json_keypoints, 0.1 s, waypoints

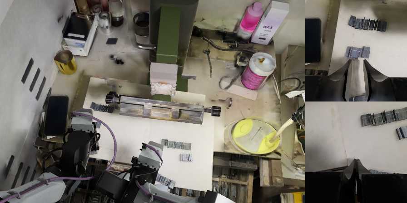R 202 -31 37, 80 -20 -56, -24 -97 0, 0. L 299 176 34, 89 5 -45, 5 -100 -1, 20. Camera 9 -44 901, 43 2 -90, 9 -100 2
{"right": {"points": [105.3, -6.5, 104.4, 204.3, -21.3, 37.4, 199.5, -40.7, 37.5]}, "left": {"points": [191.8, 170.3, 87.1, 300.0, 155.9, 33.3, 298.0, 196.3, 33.8]}}

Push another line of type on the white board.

{"right": {"points": [95.0, -13.1, 123.4, 194.7, -27.2, 57.4, 190.0, -46.6, 57.5]}, "left": {"points": [193.5, 172.8, 72.9, 301.8, 157.8, 19.4, 299.8, 198.7, 19.7]}}
